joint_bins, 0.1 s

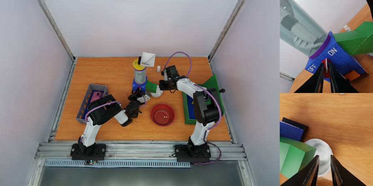R joints 18 105 69 -24 -9 12, 413 -146 82, 42 30 -86, 19 -95 -24, 19. L joints -53 122 41 77 -43 43, 365 11 110, 98 -17 -5, -16 -68 -71, 10. Camera -160 -12 966, 51 2 -86, 1 -100 -1

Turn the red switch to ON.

128 128 128 128 128 128 55 128 128 128 128 128 127 28
